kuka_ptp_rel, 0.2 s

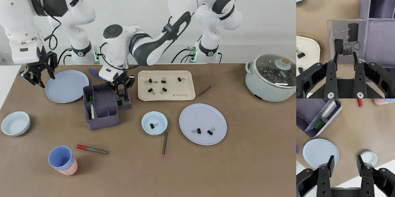R joints 14 -6 -11 -107 -4 101 -52, 529 -385 292, 1 -6 -100, 84 -53 4, 48. L joints -32 30 -29 -88 16 114 -72, 435 -127 100, 0 0 -100, 21 -98 0, 33. Camera 1041 -33 886, -58 3 -81, 3 100 2

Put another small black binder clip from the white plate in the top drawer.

R: GRIP(49.0)
L: PTP_REL {A1 2.93, A2 -2.28, A3 -0.88, A4 -1.17, A5 -0.82, A6 -1.09, A7 5.07}
L: GRIP(33.3)
